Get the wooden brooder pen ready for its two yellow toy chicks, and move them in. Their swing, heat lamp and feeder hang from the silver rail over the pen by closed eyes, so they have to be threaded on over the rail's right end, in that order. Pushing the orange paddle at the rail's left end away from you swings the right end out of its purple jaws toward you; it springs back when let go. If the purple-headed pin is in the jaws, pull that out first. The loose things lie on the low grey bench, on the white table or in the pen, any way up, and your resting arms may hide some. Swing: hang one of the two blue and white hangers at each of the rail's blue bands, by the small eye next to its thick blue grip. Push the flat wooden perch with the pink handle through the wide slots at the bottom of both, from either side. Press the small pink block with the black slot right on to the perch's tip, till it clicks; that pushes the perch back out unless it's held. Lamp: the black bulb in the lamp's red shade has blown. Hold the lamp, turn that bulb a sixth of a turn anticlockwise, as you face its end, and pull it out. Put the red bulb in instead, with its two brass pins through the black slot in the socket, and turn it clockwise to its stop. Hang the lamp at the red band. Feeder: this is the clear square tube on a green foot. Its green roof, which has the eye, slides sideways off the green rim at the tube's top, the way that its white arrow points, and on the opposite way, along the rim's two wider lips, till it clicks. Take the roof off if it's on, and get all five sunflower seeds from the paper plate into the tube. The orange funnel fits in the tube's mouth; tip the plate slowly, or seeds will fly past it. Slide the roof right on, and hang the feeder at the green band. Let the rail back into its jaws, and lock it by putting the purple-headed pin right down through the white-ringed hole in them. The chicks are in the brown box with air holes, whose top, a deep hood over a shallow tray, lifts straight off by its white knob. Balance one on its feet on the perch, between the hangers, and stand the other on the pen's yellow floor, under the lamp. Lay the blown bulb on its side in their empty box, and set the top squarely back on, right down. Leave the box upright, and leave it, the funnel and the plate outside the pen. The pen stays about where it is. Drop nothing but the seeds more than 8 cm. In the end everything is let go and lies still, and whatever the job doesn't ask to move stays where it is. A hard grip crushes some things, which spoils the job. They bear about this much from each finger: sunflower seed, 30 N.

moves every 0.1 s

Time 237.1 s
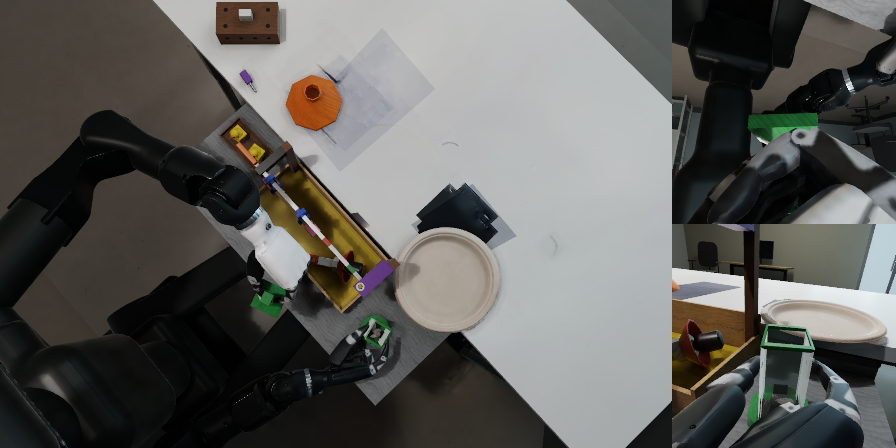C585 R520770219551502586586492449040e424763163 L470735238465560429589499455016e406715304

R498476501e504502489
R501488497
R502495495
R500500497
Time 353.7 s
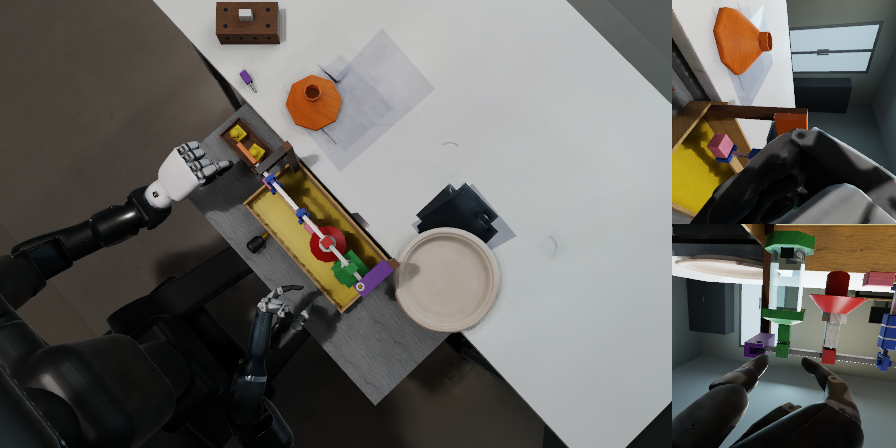C585 R486746238584517551448507585030e489743143 L451740302593523528523403504000e353759257

hold
hold
hold
hold
L494505508497500506516
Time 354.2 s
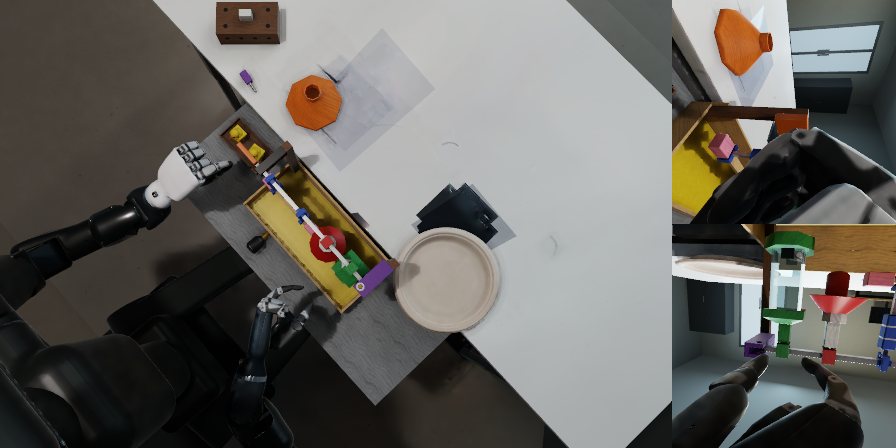C585 R486746238584517551448507585030e489743143 L451741302593525528525403504001e352758258

L488509515493499512516
L479513524489498519527
L475516529487497525520
L480513536486497527514
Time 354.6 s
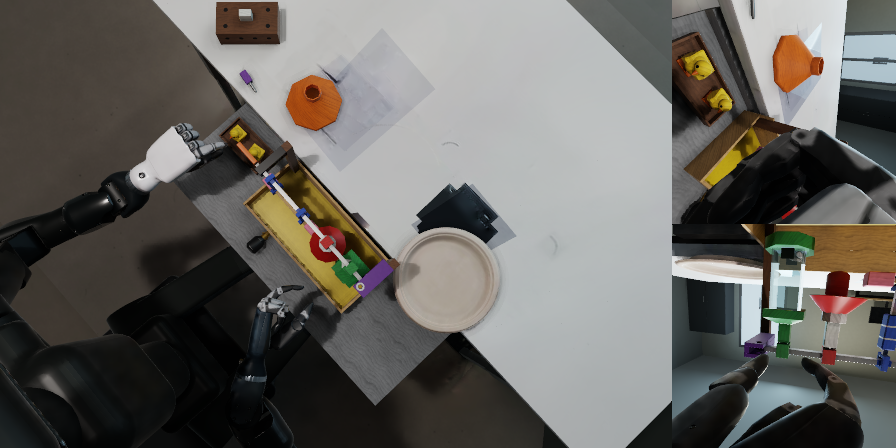C585 R486746238584517551448507585030e489743143 L444749312579557524552418523026e344753265

L488508540485497526508
L500505544484497526505
L507502548485496525500
L513503551488497522500
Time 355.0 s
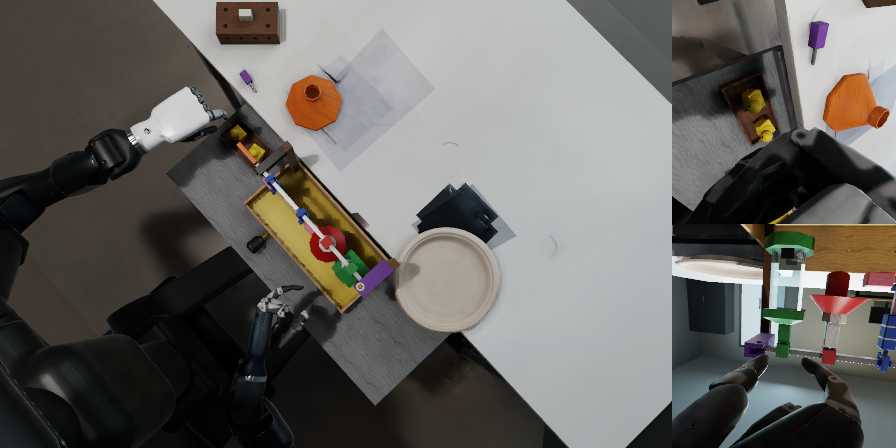C585 R486746238584517551448507585030e489743143 L442756328550586508576452544029e347744284

L515508554489497520500
L515513553491498518500
L515515553492498516500
L515514545493498514500
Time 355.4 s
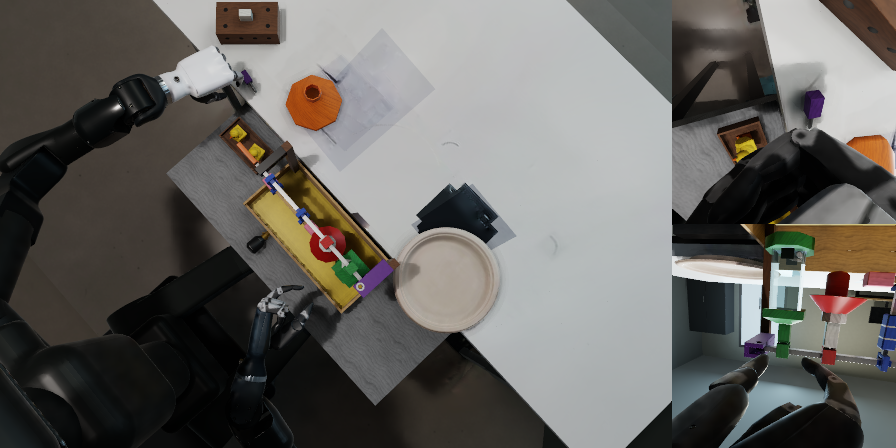C585 R486746238584517551448507585030e489743143 L445764348526597496583480552029e362734299

L515510537494498511500
L513505525496499507500
L511502516497500504500
L508500506
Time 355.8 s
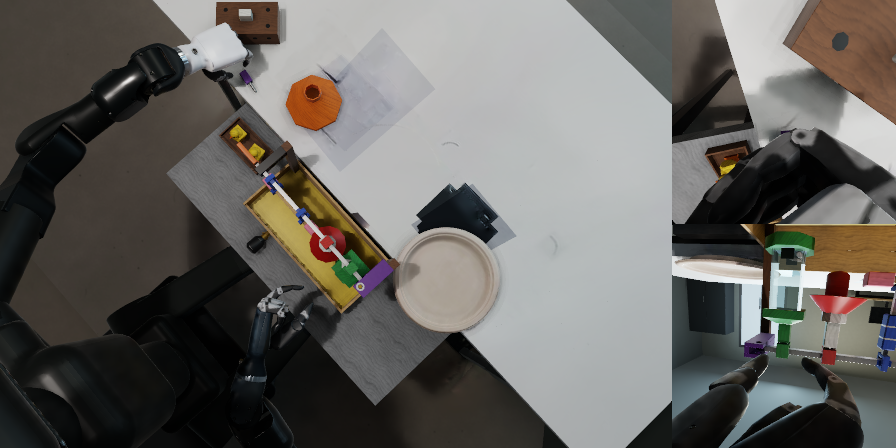C585 R486746238584517551448507585030e489743143 L448766358516598492583491555029e373727305

L506499501
L504500498
L504500497
L504500497
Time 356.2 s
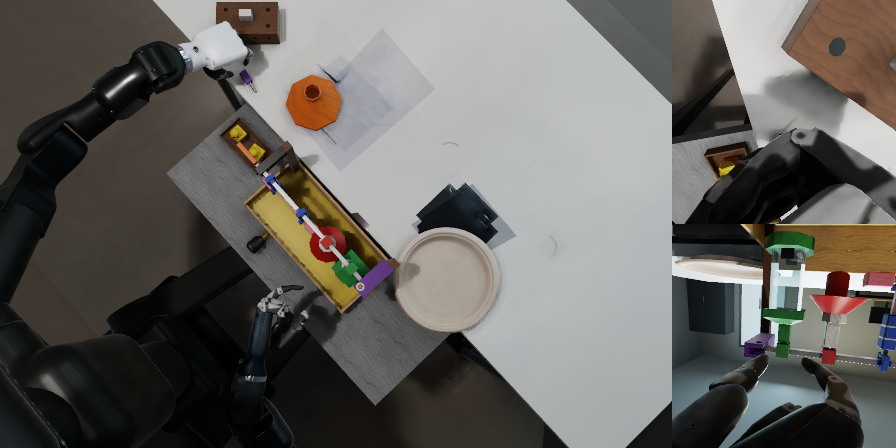C585 R486746238584517551448507585030e489743143 L448767359515599492583492555029e374727305

L504500497
L502500498
hold
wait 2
L501508500
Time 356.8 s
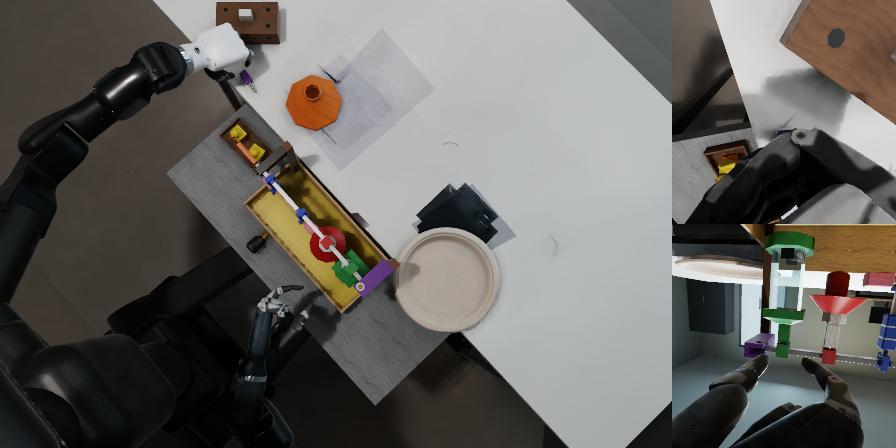C585 R486746238584517551448507585030e489743143 L449767358516598491584491554029e374727305

L502516499501499500500
L502518498
L503515498
L500511500
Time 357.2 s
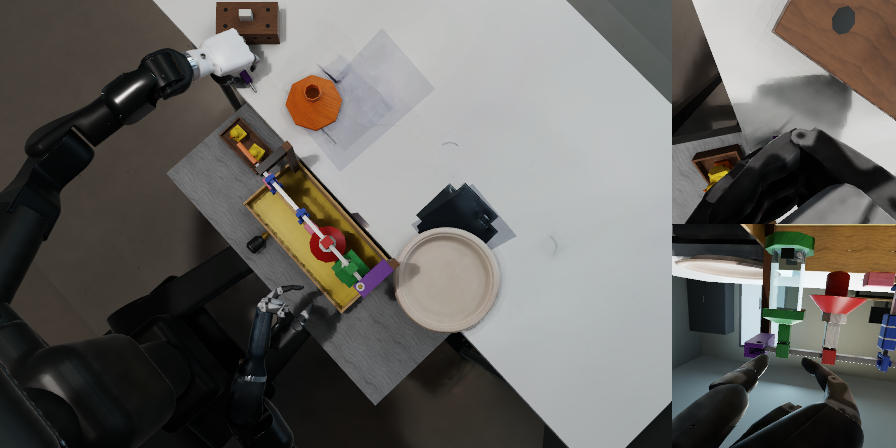C585 R486746238584517551448507585030e489743143 L451772357517598492584491554029e376729304

L500508500
L499504500500499500490e498497502
L498502501500499500490e497496503
L497501502
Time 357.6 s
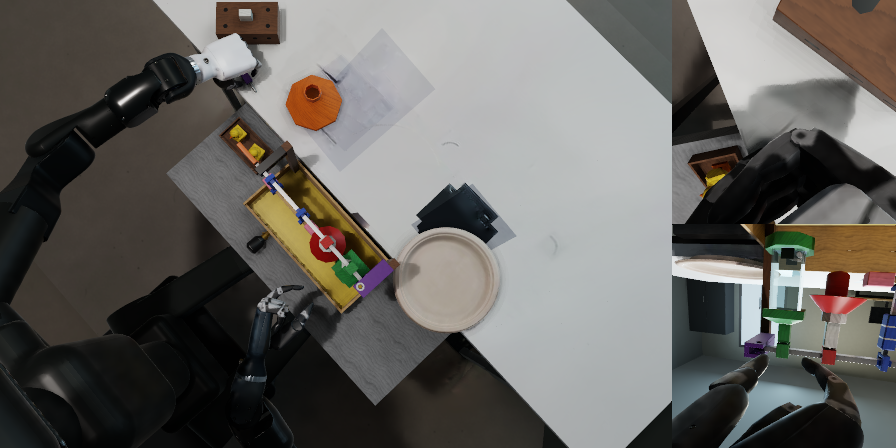C585 R486746238584517551448507585030e489743143 L451774356516598491584491554025e376729304

L497499503
L498499503
L498499503
L498500502500500500479
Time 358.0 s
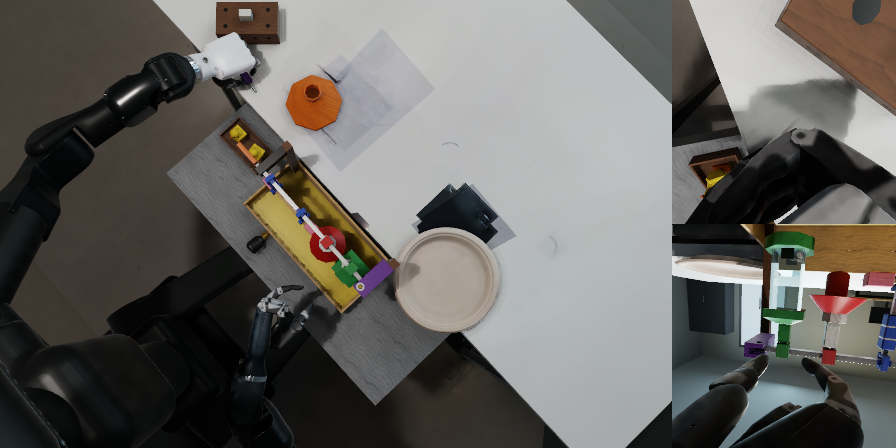C585 R486746238584517551448507585030e489743143 L451774357516598491583491554020e376729304

L499500501500500500479
L499500501500500501490
L500500500500500501490
L500501500500500500490
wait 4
L500488501
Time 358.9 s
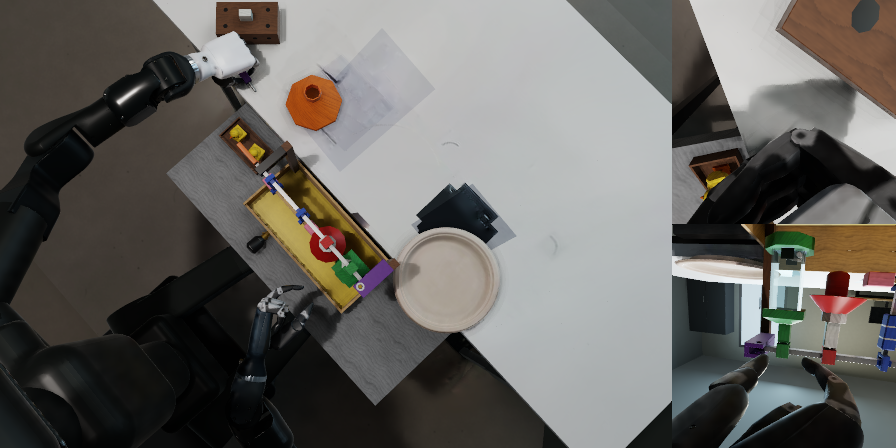C585 R486746238584517551448507585030e489743143 L450774357516598491583492555015e375728304

L500475501
L504466495505504499490
L510461489510508497490
L517461475516514495490
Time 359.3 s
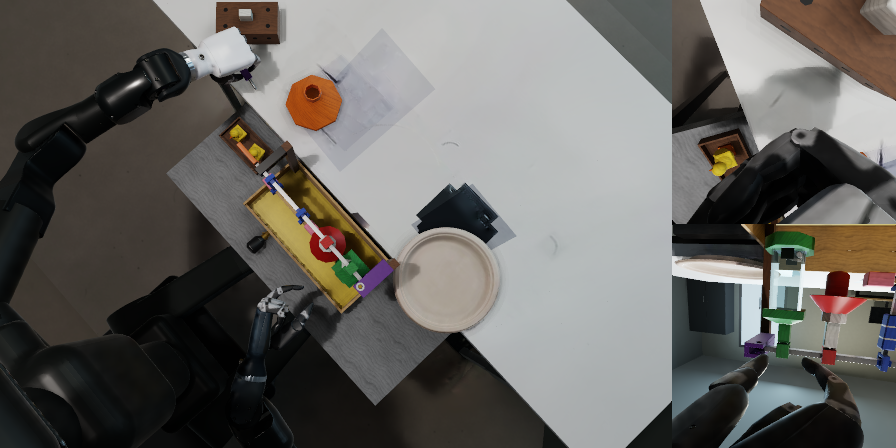C585 R486746238584517551448507585030e489743143 L454761354518598498587485547015e373726306

L521461467520517494490
L524463460520520494490
L525463460520521494490e490493504
L525461461521521494490e494490506
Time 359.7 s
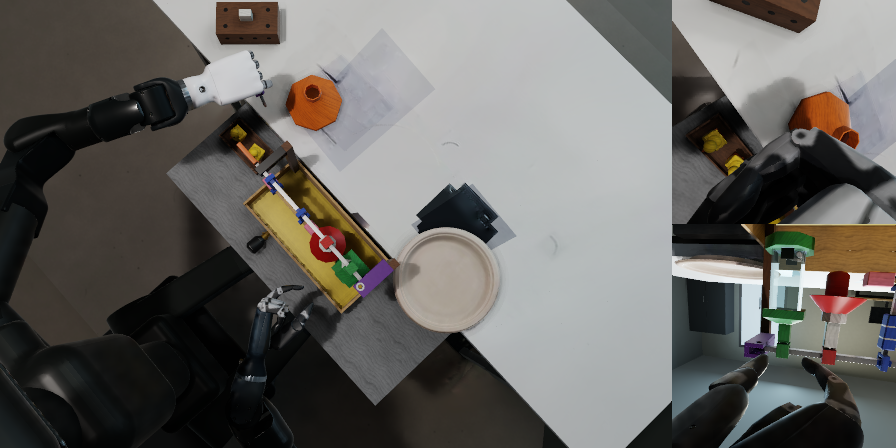C585 R486746238584517551448507585030e489743143 L463746339528594520594469517015e369726306

L524460462522520494490
L525458462521520493490
L525461461520520494490
L521469466517517495490
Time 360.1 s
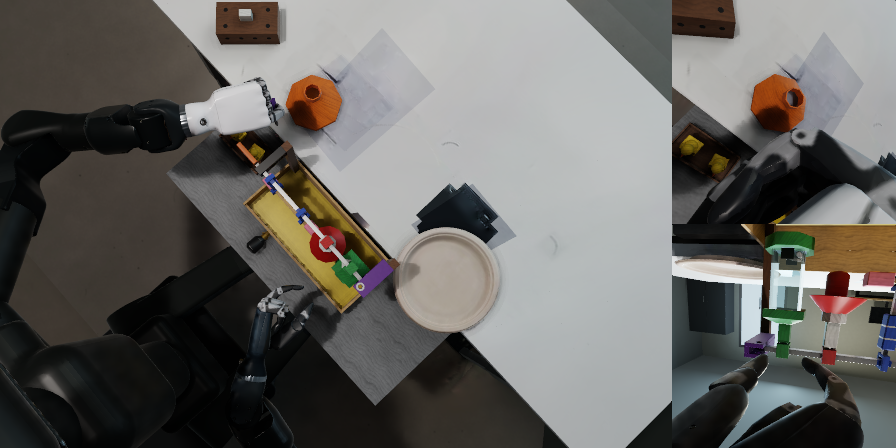C585 R486746238584517551448507585030e489743143 L472732325542583537591462482015e369723308

L519476470513514496490e507486508
L517483471511512497490e508487507
L516484471512512496490
L519487462513514495490
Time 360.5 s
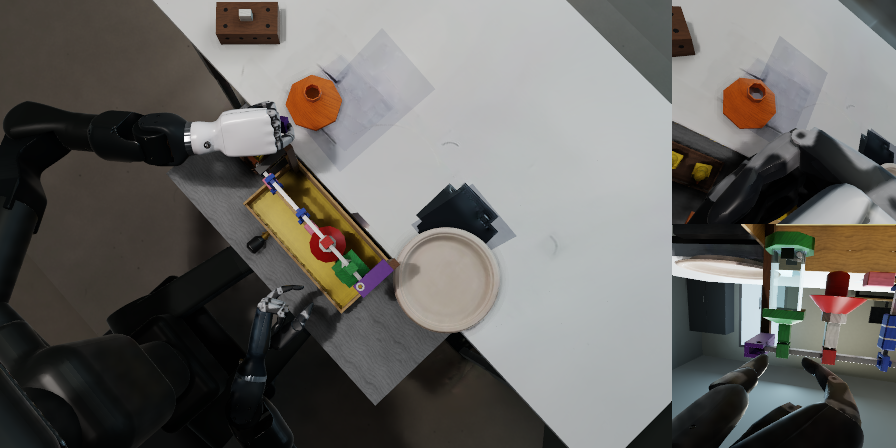C585 R486746238584517551448507585030e489743143 L478725315552574543584463461015e373719310

L523492452513516495490
L526497442513518496490
L526499441513518496490e527499499
L527499441513518495490e529496499
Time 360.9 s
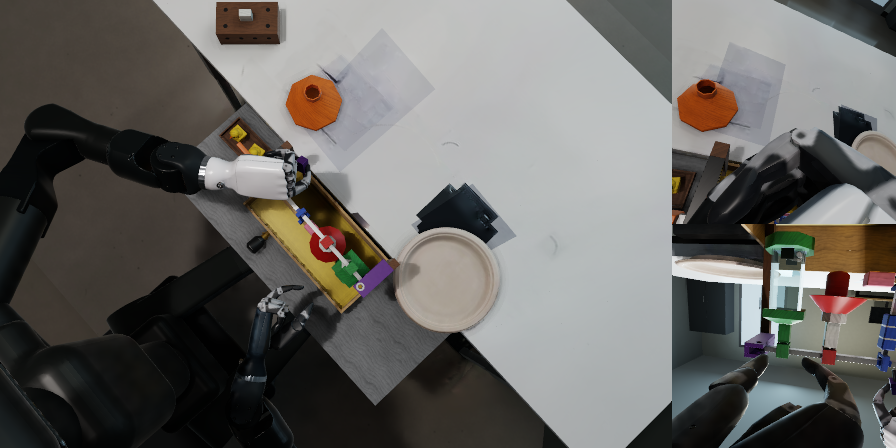C585 R486746238584517551448507585030e489743143 L487725295566562543571469437015e381721309

L527498443514518495490
L526497443513517495490
L525498445512516496490
L522499451511515497490
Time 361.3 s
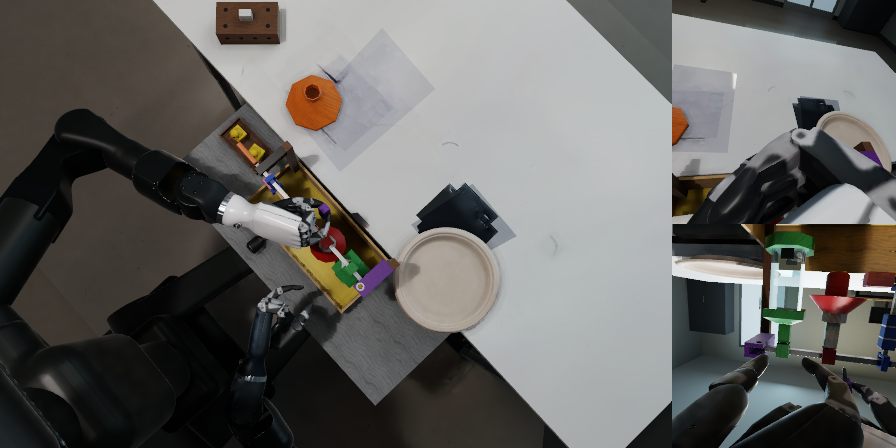C585 R486746238584517551448507585030e489743143 L497724274578550538553478418015e393720306

L519498457510513497490e530489496
L519498459510512497490e531486496
L520496457511513496490
L519496458510513496490
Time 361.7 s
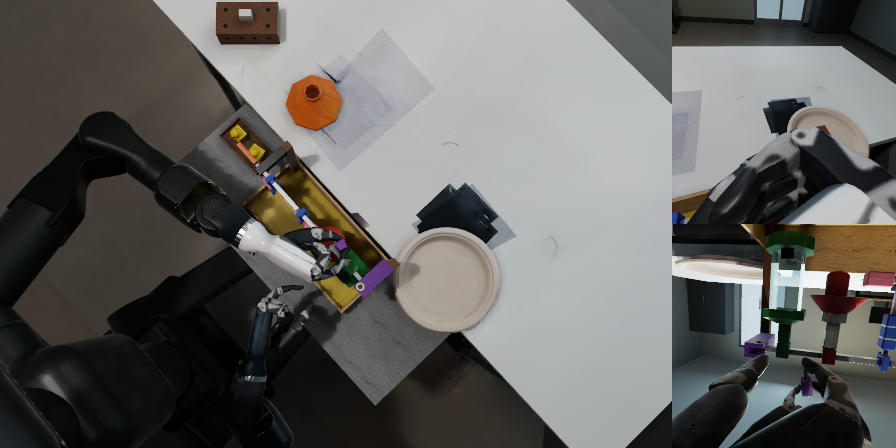C585 R486746238584517551448507585030e489743143 L504725259586541531538489408015e404717304

L517497462508512497490
L515497466508510497490
L514497467508510497490
L511498473506508498490e521487493
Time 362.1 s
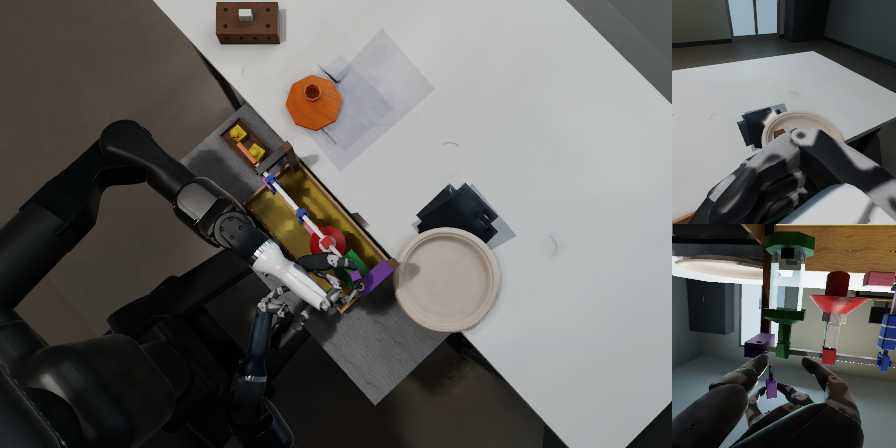C585 R486746238584517551448507585030e489743143 L510724247591535523525498403015e413715300

L508499480504506498490e517487495
L505497489503503498490
L502498494
L500498497
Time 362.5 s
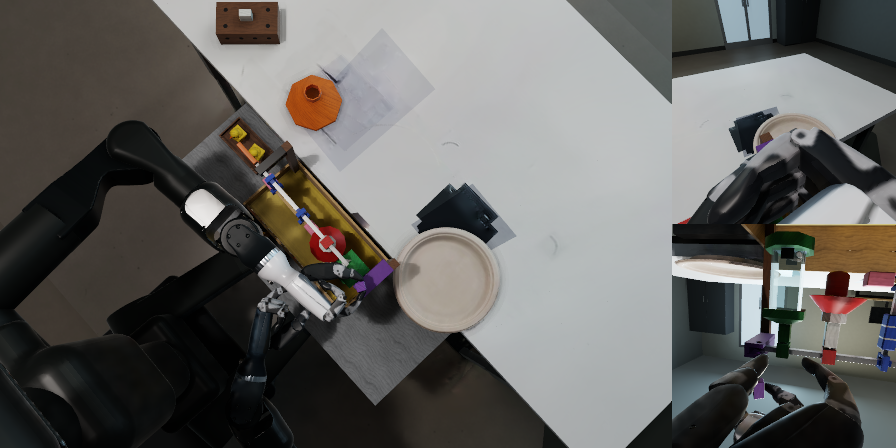C585 R486746238584517551448507585030e489743143 L511724243592533521522501402015e417712299

L500499498
L500499498
L500499498
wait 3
L499504500
L499507500
L499508500
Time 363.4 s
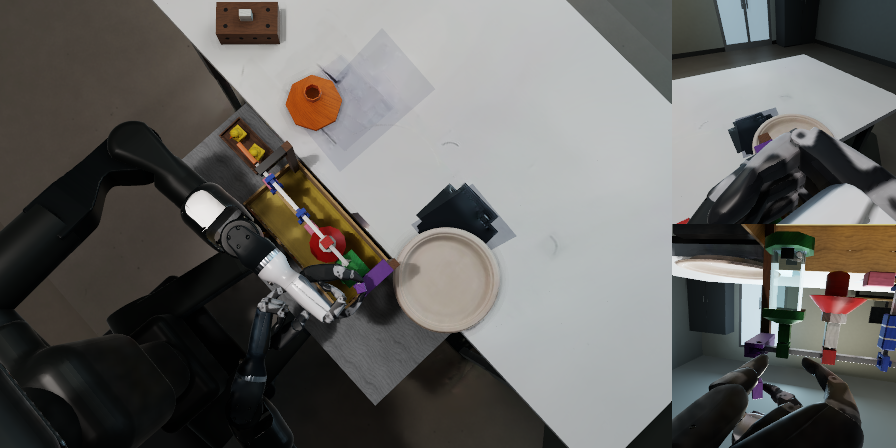C585 R486746238584517551448507585030e489743143 L511724243592532521522501402015e417712299

L499508500
L499508500
L499507500
L499507499
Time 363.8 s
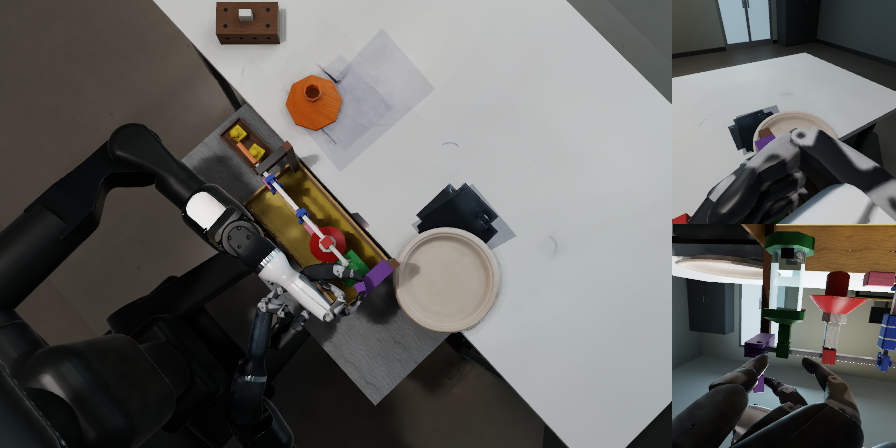C585 R486746238584517551448507585030e489743143 L511727243592533522522501403015e416713298

L499508499
L499508499
L500509499
L500506500
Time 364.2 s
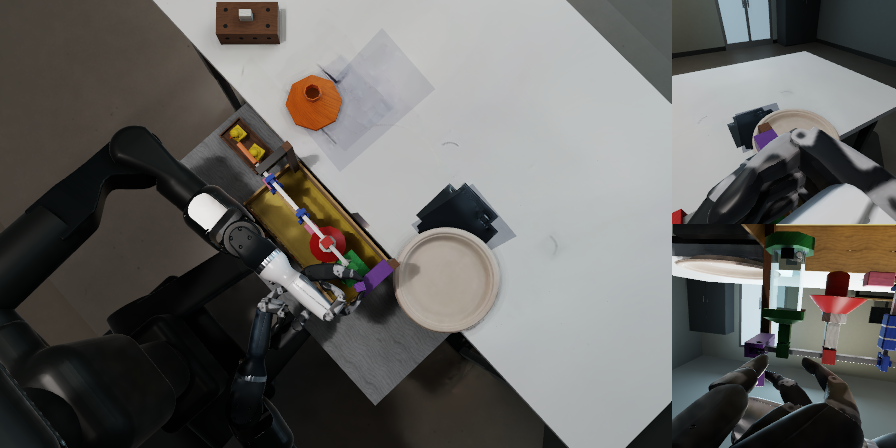C585 R486746238584517551448507585031e489743143 L511730243592533521522501403014e416715298

L499503499
hold
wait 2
L500504500
L500508500
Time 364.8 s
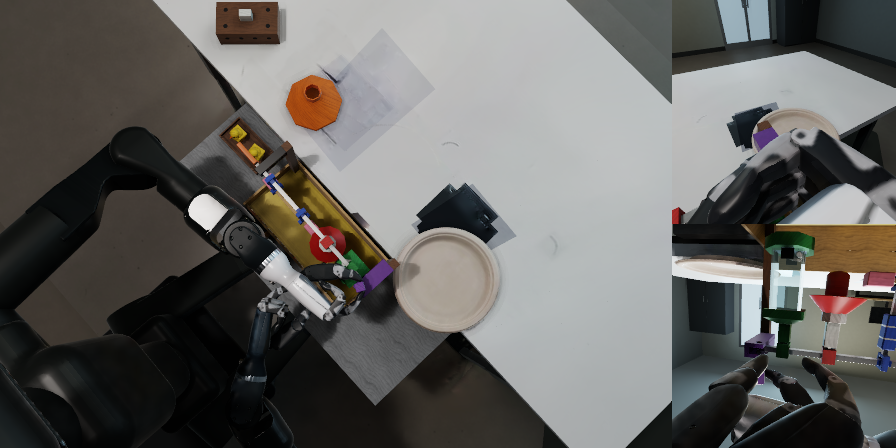C585 R486746238584517551448507585031e489743143 L511731243592532521522501402014e416716298

L500512500
L499513499
L499508500
L500506500
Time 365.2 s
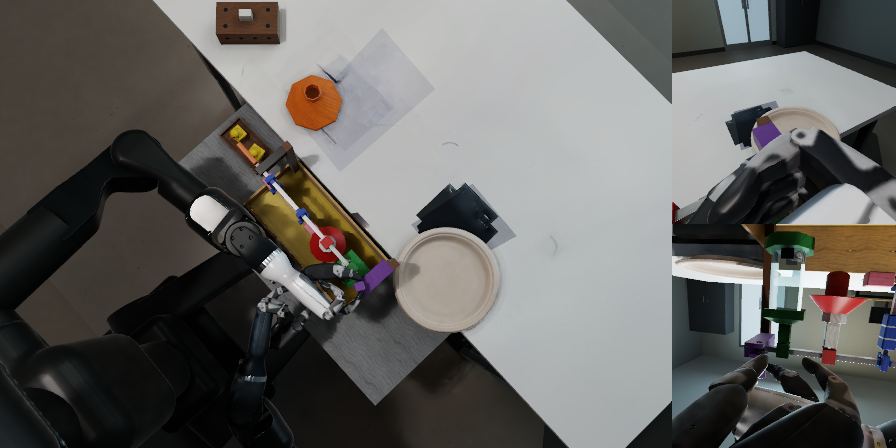C585 R486746238584517551448507585031e489743143 L511733243593531521522500402014e415718297

L500505499
L500505499
L500505499
L500505499
L500505499
L499502500
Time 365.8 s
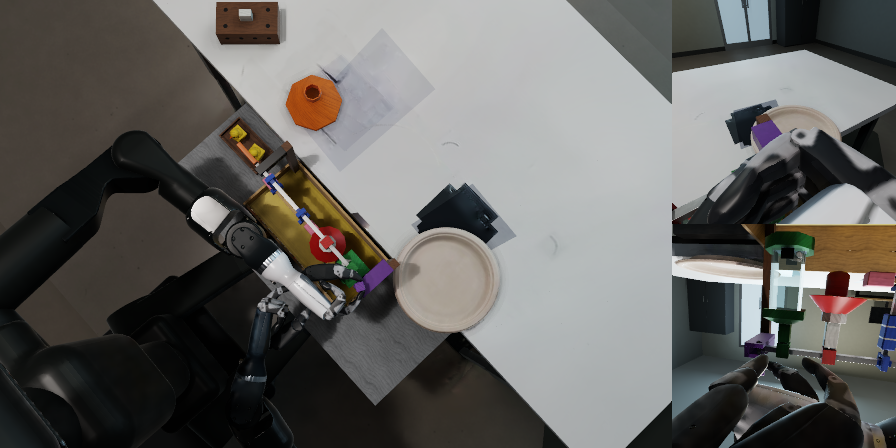C585 R486746238584517551448507585031e489743143 L512734243592532521522501402014e416718297

hold
L499501500500500501514
L499501500500500501506
hold
hold
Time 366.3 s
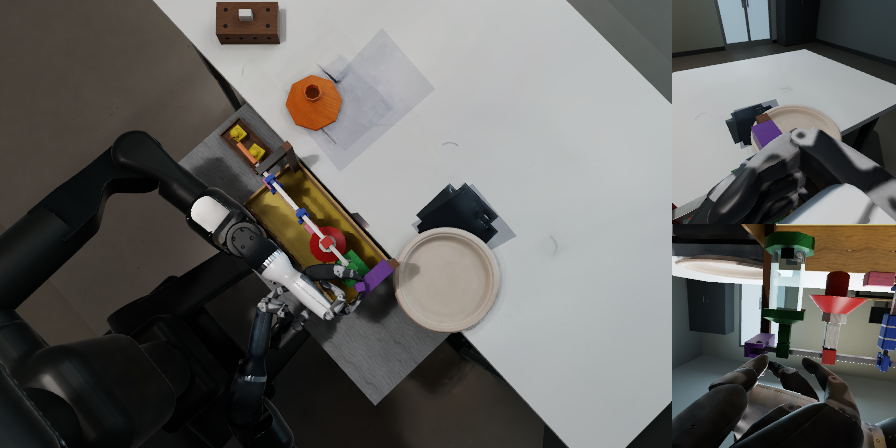C585 R486746238584517551448507585031e489743143 L512734243592532521522501402015e415718297

hold
hold
L500501501500500500517
L500501501500500500517
L501498500499500500510
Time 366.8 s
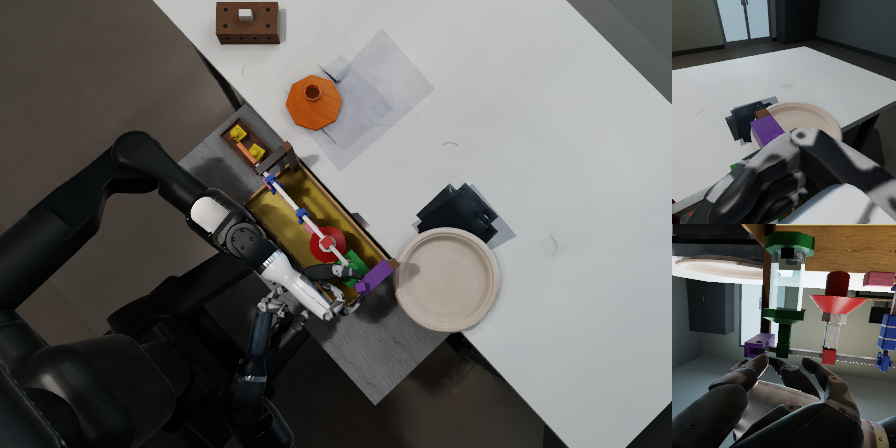C585 R486746238584517551448507585031e489743143 L511735243592533521522502402026e415718297

L501495500499500499505
L501496500
L501497500
L501498500
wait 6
L494491500
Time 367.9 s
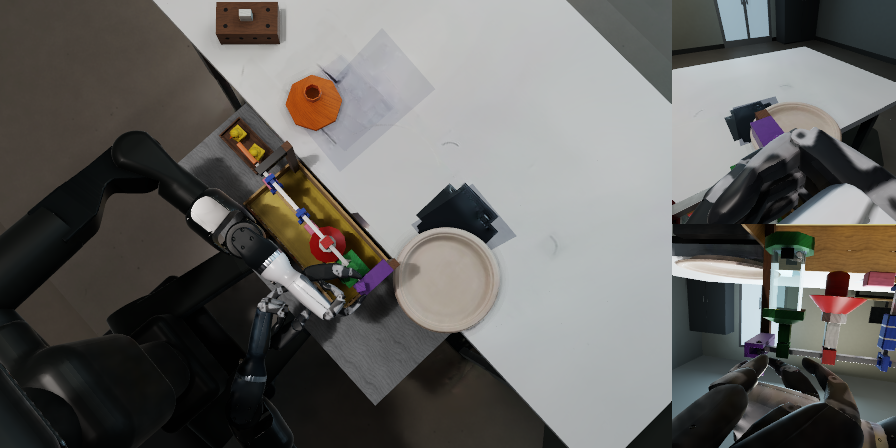C585 R486746238584517551448507585031e489743143 L511734243592533521522501402027e415718297

L488483500
L479479505
L474478510500499499500
L466478523498499499506
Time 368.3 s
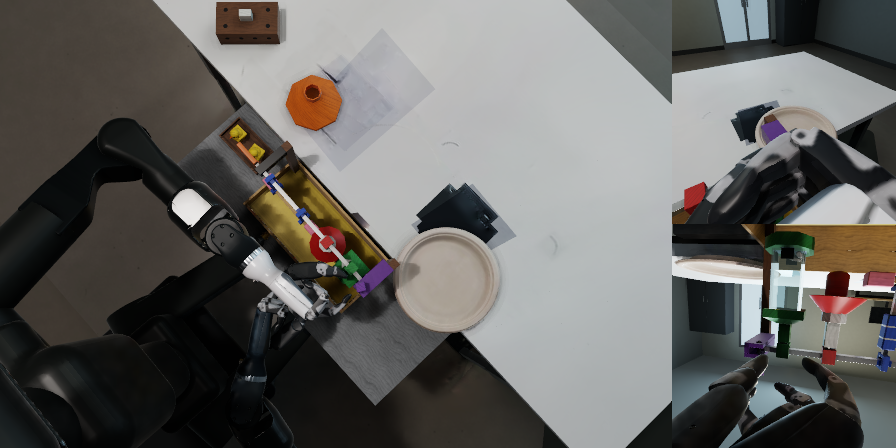C585 R486746238584517551448507585031e489743143 L503726244593532520521499402028e409714303

L460479532496500500506
L457478540496500500507
L457478541496500499506
L456485543497498500506
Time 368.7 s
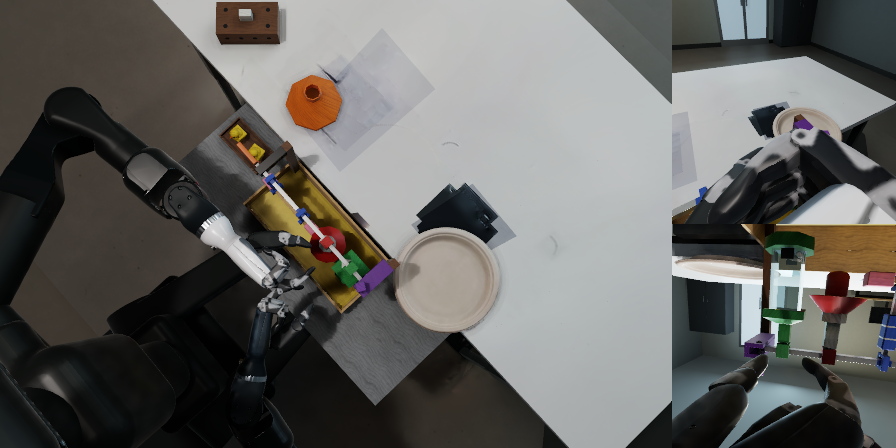C585 R486746238584517551448507585031e489743143 L487717258593532516520493402032e391708312

L455493544498496501505
L457514542499493504500
L460530540500491505500
L463542537500490507500
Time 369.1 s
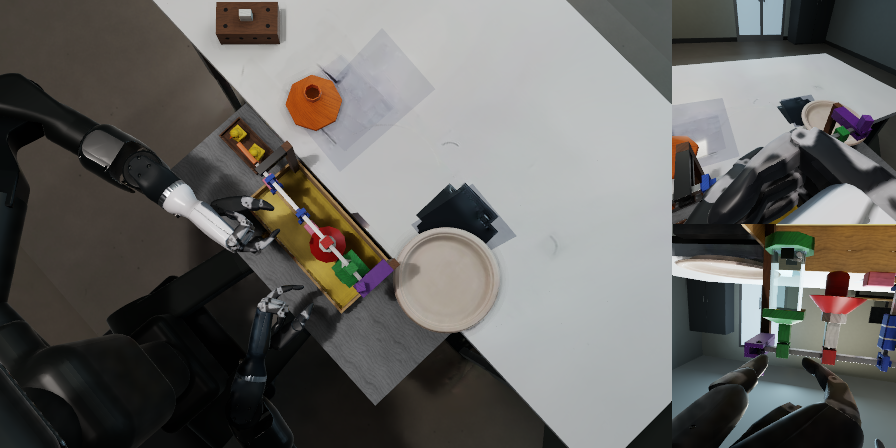C585 R486746238584517551448507585031e489743143 L472721273590535524529492405033e370704316

L464547535500489507500
L464547534500489507500
L464548533500489508500
L465547533500489507500e462516486
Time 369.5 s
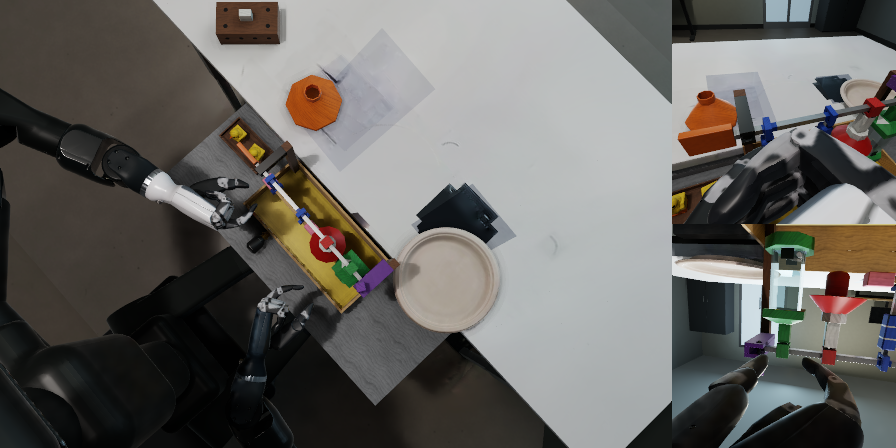C585 R486746238584517551448507585031e489743143 L459737286584541536542495409033e356707313

L465547533500488507500e463519483
L472552533500484505500
L479555532501482503500
L490557530503480499500
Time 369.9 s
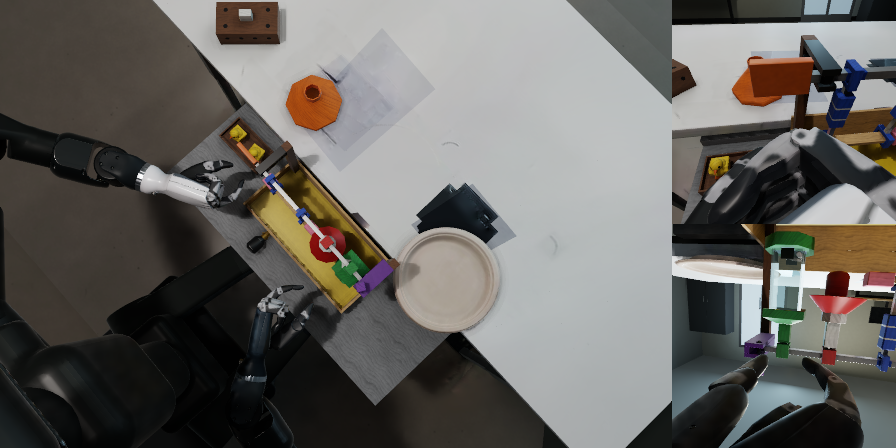C585 R486746238584517551448507585031e489743143 L450755300573542555560500420033e347717306

L498558526504478497500e500561462
L502554520502480497500e504563457
L501551517501481497500
L500537511501486498500
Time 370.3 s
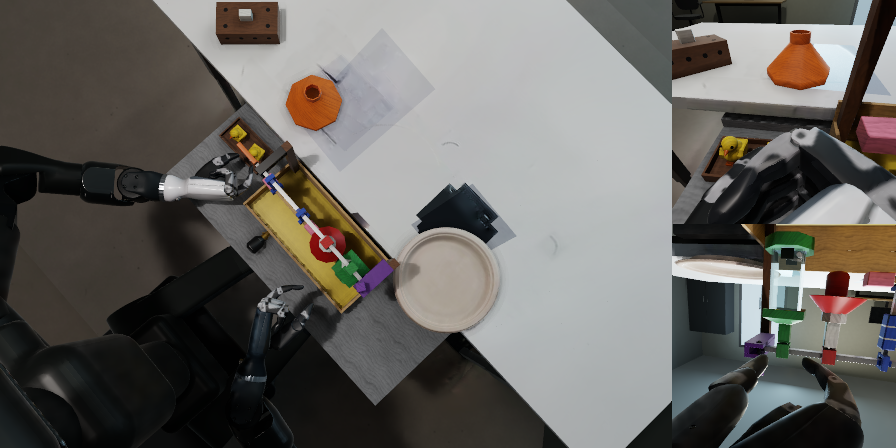C585 R486746238584517551448507585031e489743143 L451774309558534574578501438033e349736294

L501525506500491498500
L501511502500496499500e502516483
L500504501e499510488
L499502500
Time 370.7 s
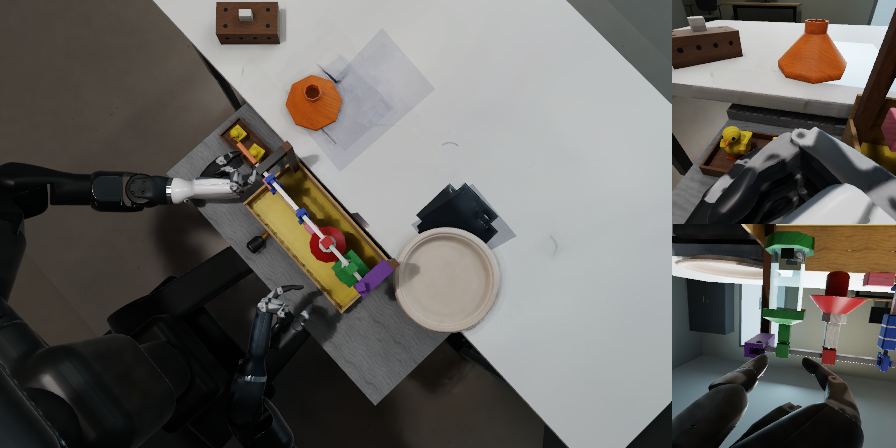C585 R486746238584517551448507585031e489743143 L451777311554533578582500443033e351742288

L500503498
L501502498
L500502498
hold
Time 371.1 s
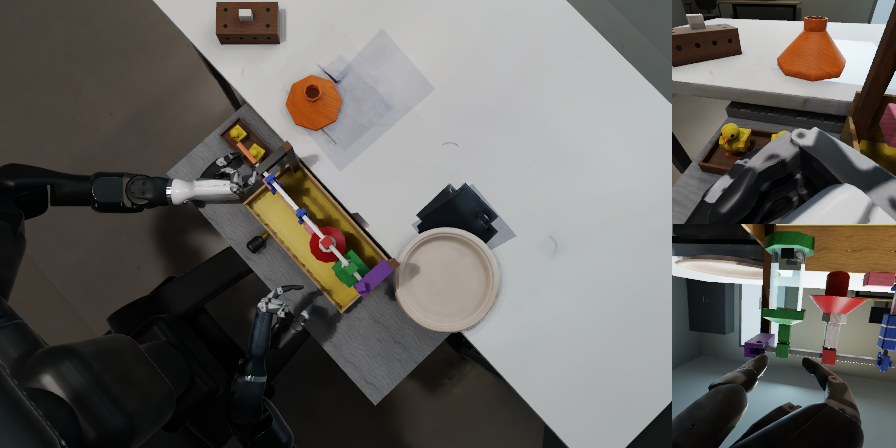C585 R486746238584517551448507585031e489743143 L451778311554533577582500443033e351742288

hold
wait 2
L505502506
L510503512
L510503514
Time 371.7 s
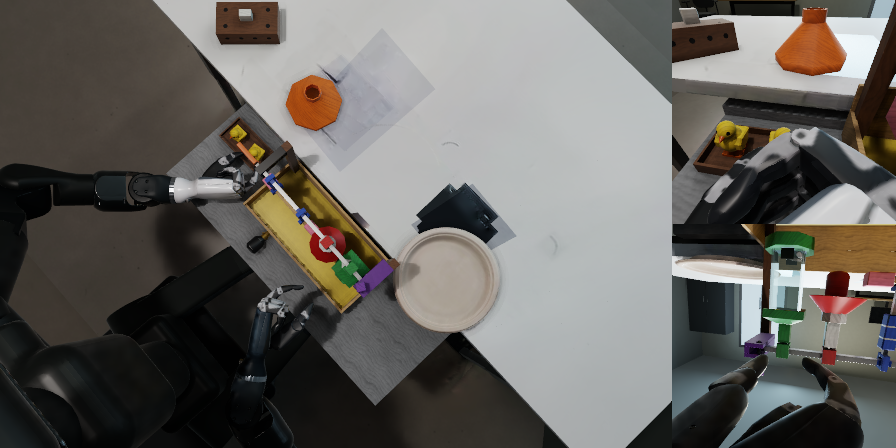C585 R486746238584517551448507585031e489743143 L453780312554534577581501442033e352743288

L510499512e509511490
L507499508e505512486
L503501507
L499504503499499500490
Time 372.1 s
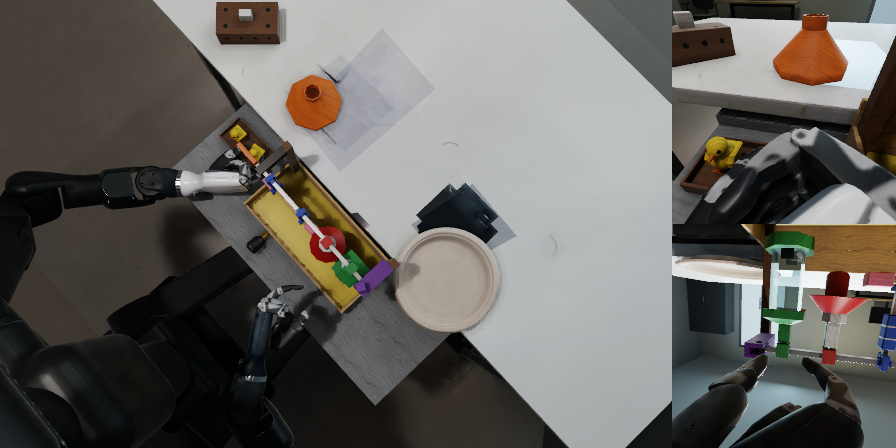C585 R486746238584517551448507585031e489743143 L456779315555533577582500442033e355746285

L500501502499500499490
hold
hold
L500498501
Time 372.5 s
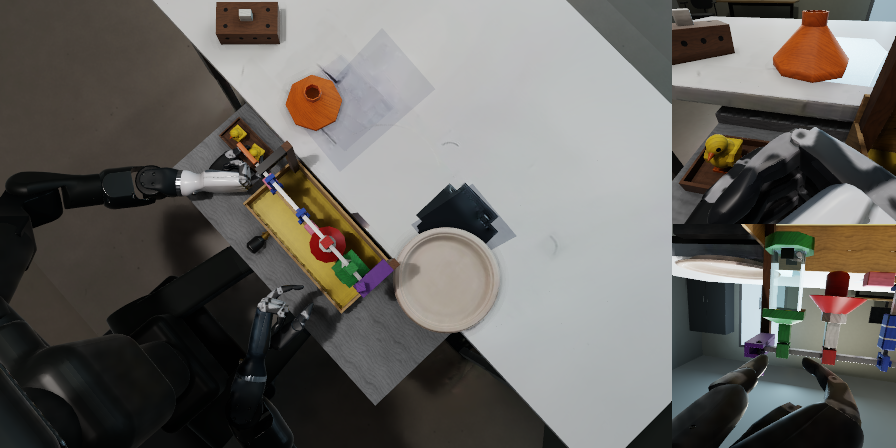C585 R486746238584517551448507585031e489743143 L455780315555533577581500442029e355746285

L500498501
L500498501500499500474
L500499501500499500474
L500500501500500500487
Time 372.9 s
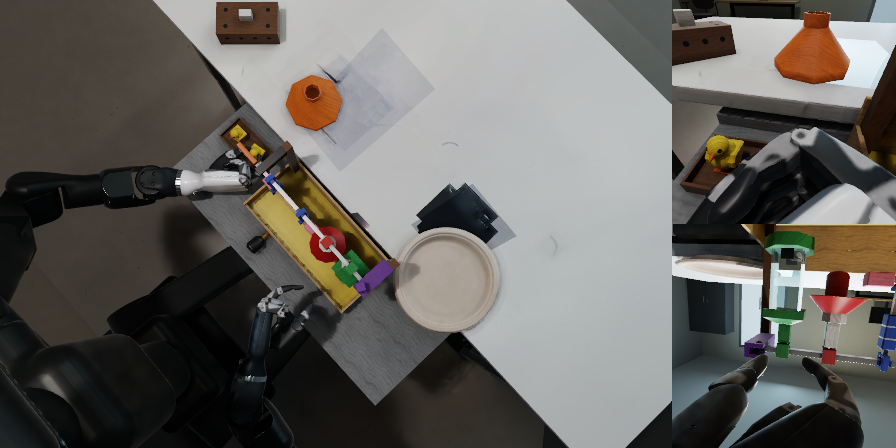C585 R486746238584517551448507585031e489743143 L455780316555533577581500442018e355746285

L500500501500500500487
L500500500500500500487
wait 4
L499489501
L498477502501499500490
L497473491499501501490
